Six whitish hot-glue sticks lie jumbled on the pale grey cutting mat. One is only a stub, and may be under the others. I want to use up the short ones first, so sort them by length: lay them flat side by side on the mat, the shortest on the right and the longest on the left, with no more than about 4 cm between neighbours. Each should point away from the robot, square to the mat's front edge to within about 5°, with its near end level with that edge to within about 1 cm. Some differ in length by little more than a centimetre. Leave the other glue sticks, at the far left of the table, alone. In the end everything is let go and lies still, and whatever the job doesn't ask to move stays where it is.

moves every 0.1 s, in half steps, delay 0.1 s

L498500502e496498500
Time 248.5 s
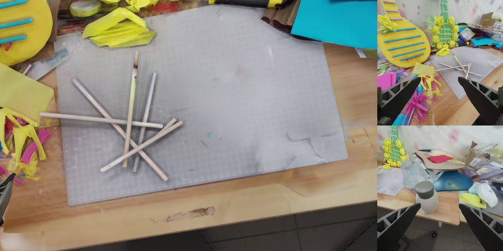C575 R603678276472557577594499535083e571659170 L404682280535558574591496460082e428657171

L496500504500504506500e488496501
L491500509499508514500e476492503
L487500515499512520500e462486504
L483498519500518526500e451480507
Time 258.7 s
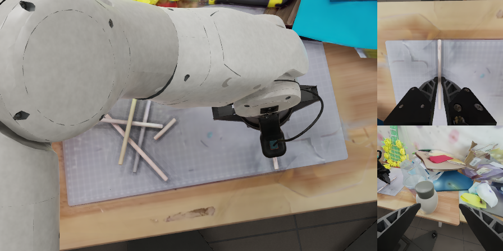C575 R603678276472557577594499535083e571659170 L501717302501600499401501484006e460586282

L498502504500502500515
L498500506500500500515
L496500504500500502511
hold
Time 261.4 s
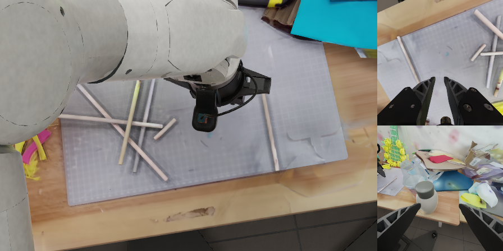C575 R603678276472557577594499535083e571659170 L479709311500600498402500518019e451578280

L317486481482494503500e409486482
L385492475486494501500e443492487
L455496485494496502500e478498495
L492498498
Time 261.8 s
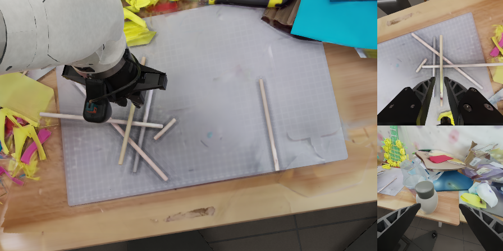C575 R603678276472557577594499535083e571659170 L448707309498599487401500515019e435575277

hold
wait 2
L498512498
L498522498
L496526494
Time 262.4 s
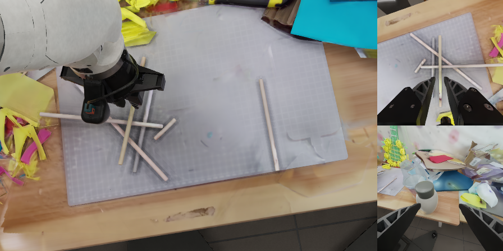C575 R603678276472557577594499535083e571659170 L448708308498599487401500515019e435576278

L498518498
L500518498
L500518498
L500512498
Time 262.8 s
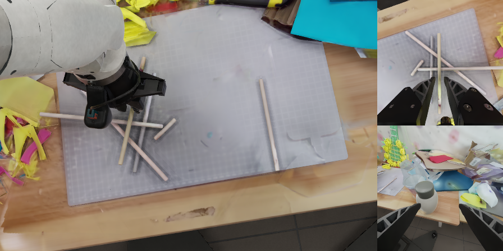C575 R603678276472557577594499535083e571659170 L447712308498599487401500515019e435579279

L500508500
L502508500
L502506498500500500480
L502504500500500500480
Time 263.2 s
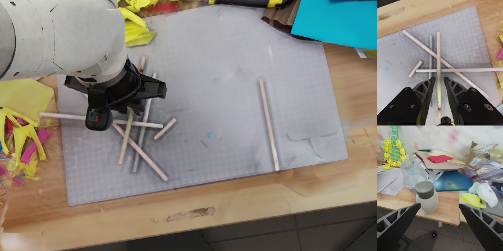C575 R603678276472557577594499535083e571659170 L447713308498599487401500515013e435580279

L502502500500500500493
L502502498500500498495
L502502498500500498495
L502502498500500500495
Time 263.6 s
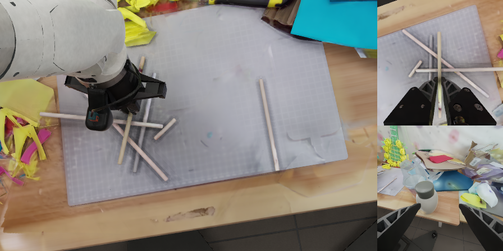C575 R603678276472557577594499535083e571659170 L447713308498599487401500515005e435580279

L502494498
L502486498
L500476502508500498495
L500470504516500497495
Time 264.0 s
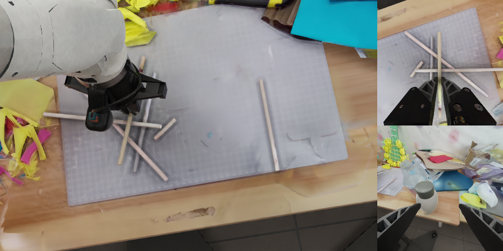C575 R603678276472557577594499535083e571659170 L447712308498599489401500515005e435578278

L496470498518500497495
L498478496514500497495
L498490496506500498495
L496496500
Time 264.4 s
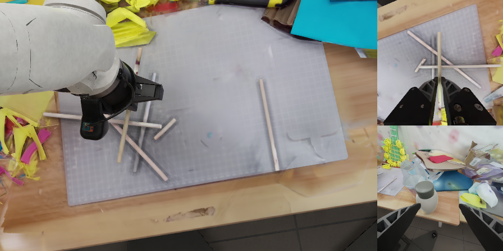C575 R603678276472557577594499535083e571659170 L448707308501600500401501515006e432572275

L496498502
L496498502
hold
hold
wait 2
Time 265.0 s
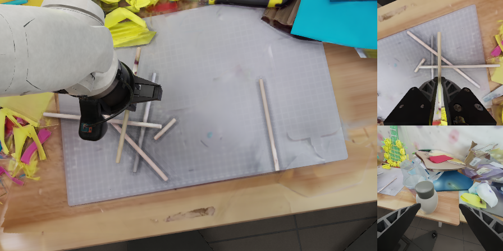C575 R603678276472557577594499535083e571659170 L447707308500600500401500515006e432572275

hold
L512502503502498500495e504502502
L541506513504492500495e513510509
L583514519506488498495e525522518
L609518519508482496495e533530522
L622518501504476496495e537536524
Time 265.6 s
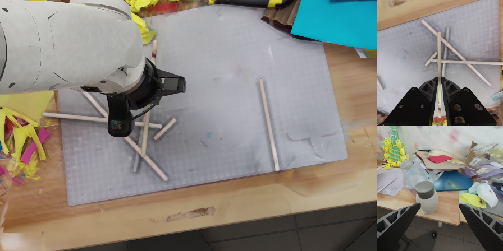C575 R603678276472557577594499535083e571659170 L458708311500600504400500507006e435574277

L623516481498476498495e537538522
L610512465492478500495e533536520
L587508459490480499495e527530514
L554504471494488500495e517520509
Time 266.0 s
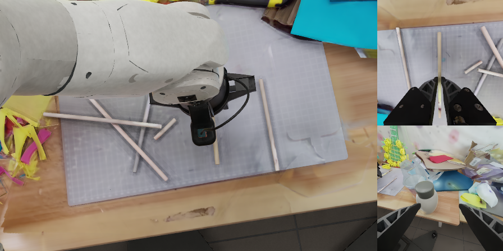C575 R603678276472557577594499535083e571659170 L481711306500600502401501489006e441581281

L523502489e508510504
L508502498
hold
L504500498
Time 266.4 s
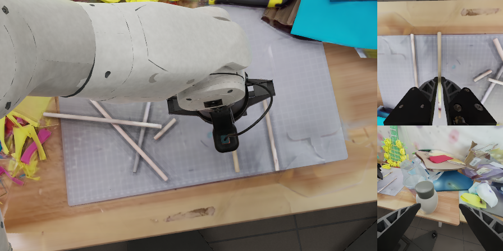C575 R603678276472557577594499535083e571659170 L486711304500600500401500485006e443583282

hold
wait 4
L500510500
L500518500
L500520500
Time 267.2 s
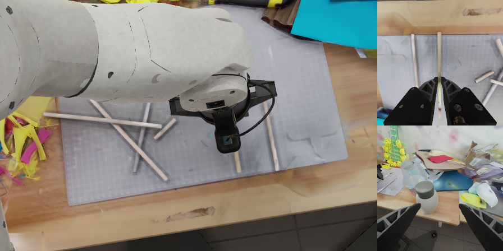C575 R603678276472557577594499535083e571659170 L486712304500600500401500485006e443584282

L498518500
L498516500
L498510500e518498501
L498508502e520496499
